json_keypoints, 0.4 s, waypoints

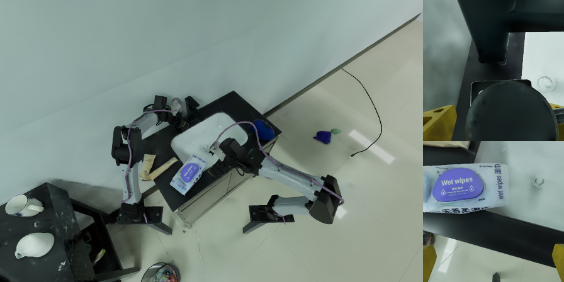R 200 -59 180, 38 47 -80, 79 -61 1, 94. L 528 163 94, 49 -46 -74, -70 -72 -1, 71. Camera -166 -16 943, 53 -1 -85, -1 -100 1
{"right": {"points": [155.4, -115.8, 275.8, 155.3, -23.9, 179.7, 245.5, -94.2, 180.5]}, "left": {"points": [470.1, 218.8, 182.9, 496.9, 130.4, 93.9, 560.1, 195.8, 94.4]}}

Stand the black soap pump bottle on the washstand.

{"right": {"points": [155.2, -115.6, 275.8, 155.4, -23.8, 179.7, 245.5, -94.2, 180.6]}, "left": {"points": [469.5, 215.3, 170.4, 497.4, 128.3, 80.6, 558.6, 194.1, 80.8]}}
